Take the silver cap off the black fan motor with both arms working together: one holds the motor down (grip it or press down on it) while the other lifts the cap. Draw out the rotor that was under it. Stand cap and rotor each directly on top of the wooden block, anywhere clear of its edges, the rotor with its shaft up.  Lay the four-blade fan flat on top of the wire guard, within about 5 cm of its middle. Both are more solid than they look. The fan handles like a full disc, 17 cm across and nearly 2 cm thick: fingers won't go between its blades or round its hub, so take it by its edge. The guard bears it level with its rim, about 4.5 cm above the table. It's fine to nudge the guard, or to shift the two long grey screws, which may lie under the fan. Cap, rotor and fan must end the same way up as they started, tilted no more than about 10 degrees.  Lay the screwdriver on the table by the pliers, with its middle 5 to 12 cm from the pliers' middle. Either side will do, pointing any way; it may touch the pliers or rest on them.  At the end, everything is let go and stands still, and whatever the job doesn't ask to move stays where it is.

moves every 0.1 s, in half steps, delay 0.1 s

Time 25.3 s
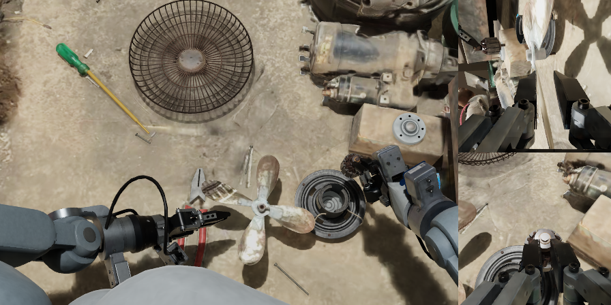C572 R561758330469571563590500544010e616671203 L499768306587541528461591487016e382663280

R512500525500516500491 L477490566502482499490e492496488
R515502524500516500491 L475494565502482499490e492498488
R514502525500516500491 L470498569500482500490
R514502525500518500491 L470498569501482502490
R513500527500518500491 L471498571501482502490
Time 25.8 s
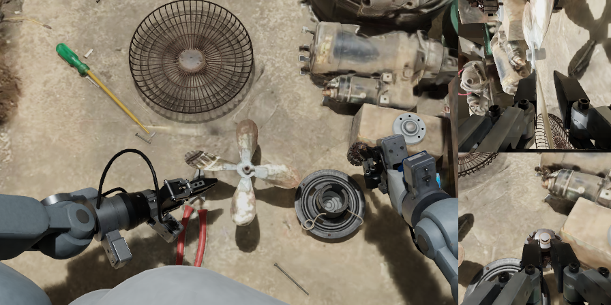C572 R565758336479571567595500531010e613675205 L493767322581541542464591481016e381662278

R514500525500516500491e494506520 L473500570500480500490
R514500526500516500491e495504522 L471502571502480499490
R515500528500516500491 L473502570503482501490
R513498527500516500491 L475502569501482502490
R514500526500516500491 L474502572500482500490
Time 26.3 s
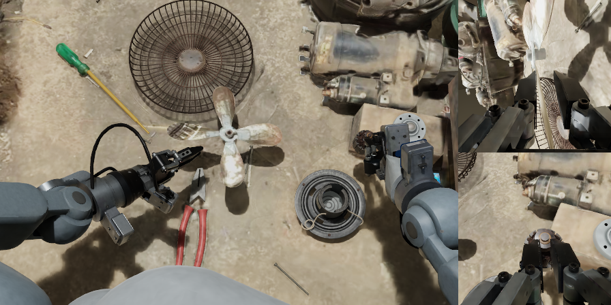C572 R568758342489571570599500516010e610678209 L486767339573541555467591475016e381663278

R514502525500516500491 L474500572502482499490
R514502525500518500491e491506524 L473502570502482499490e507516490
R515500524500518500491e493504528 L474502572502480499490e507518492
R515498528499516498491 L471502571500480500490
R513498529500516500491 L472504568501482502490
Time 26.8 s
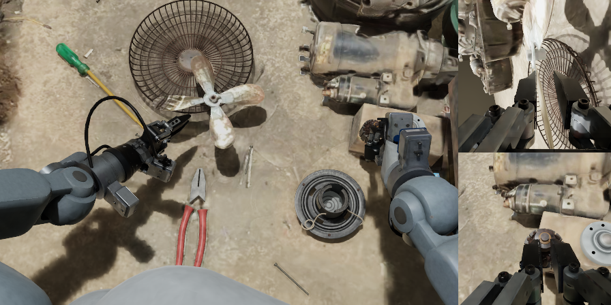C572 R572759347500571570600500501010e607681213 L479768356562541566472591469016e383666278

R513500527500516500491 L475498574503480501490
R515502524500516500491 L475500574502480499490
R514504520500516500491e488506526 L474500572502482499490
R513508518500516500491e490502527 L472506573501480502490
R514506520501514497491 L472510573501478502490
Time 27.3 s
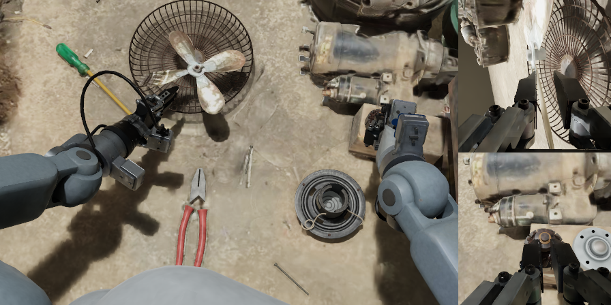C572 R576760353509571570599501486010e602684218 L472769373550541576477591465016e388670279

R511512519501508497491 L484528560502486499490
R511520515500506500491 L488544550502492499490
R516522510 L492560535
R514520511500504500491 L498566525
R509518509 L499552512e541538494
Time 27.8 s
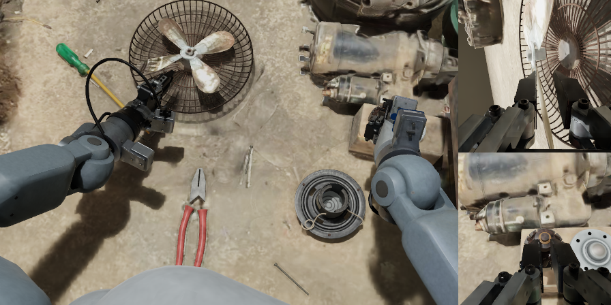C572 R579764355513571569598500481010e600685222 L471779384545539580482592466017e396678280

R501518506 L492540502e525524493
R499514503 L488526499
R498512501 L491520500
R498506501499500498527 L494510501499500503514
R496502502499500498527e506494508 L496504500499500503507
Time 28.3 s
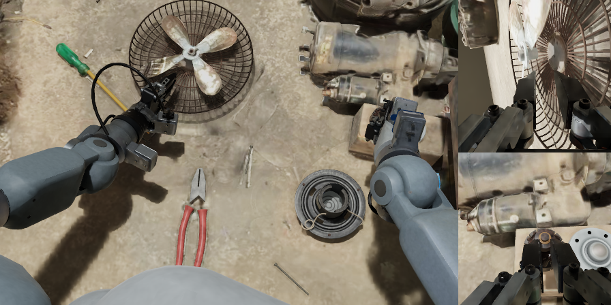C572 R580767356514571569598500480013e599685222 L471784384544540580481592465018e401683279

R497498497500500500522e509492505 L497496499498500501515
R499496494500498500507 L499490498500500500510
R500484476 L488476479500500500512
R492468464 L478462457500500500507
R488466459 L470450459498500501506
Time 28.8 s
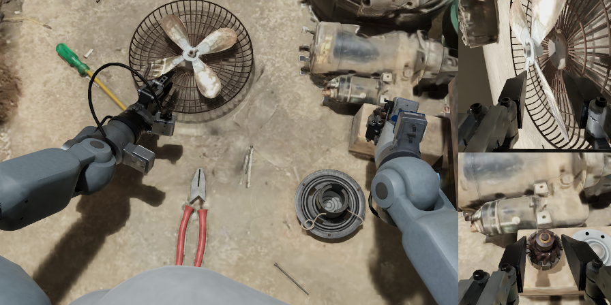C572 R579762353514570570598500480035e601684221 L467780381543541580480591465036e396679279

R488470464 L475442465496502502500
R492480473 L482450480497502503500
R494484472 L476478496489502514500
R496486467 L467500504479500525500
R496488462 L453502522478500532505
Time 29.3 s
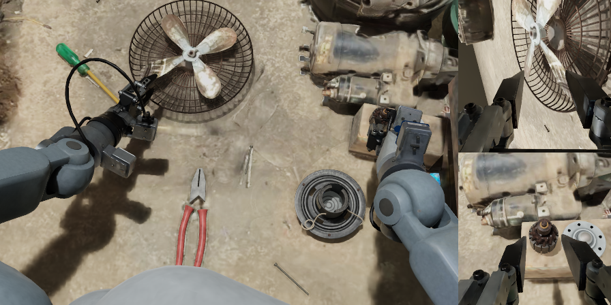C572 R578755346514570570598501480035e605682214 L458773376538553576470584456039e385667279

R494488463 L454504528479502530505
R496490462 L452508529479502530506
R498490461e519484478 L447510529479502532500
R499494461497500499506e519482478 L449508532479502532500
R499494461497500499506 L444512532479500532500
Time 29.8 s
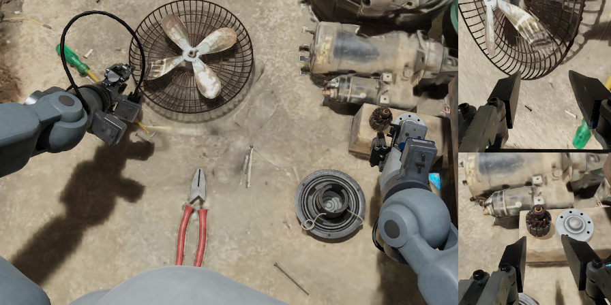C572 R577752338514570570598500480037e609679207 L445777382520576561448561441046e384659287

R498492461499500498507 L441510534479500532500
R499496459 L443512533479500532500
R499496461 L445512534479500532506e537516532
R501496460 L443514533478500532506
R499498474 L465506525488498517505
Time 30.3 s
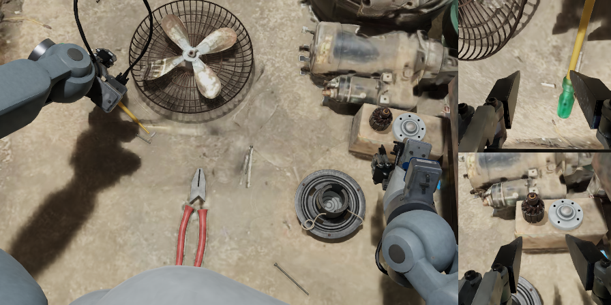C572 R577749329514570570598500480043e612676201 L431781388496590544434530431050e391660295

R498500477 L465502525492498515500
R500498476 L458512515486500522500
R503500474 L465508520488500521500
R501502484 L479504516494500511500
R500502487498500501506 L477504513493500510500
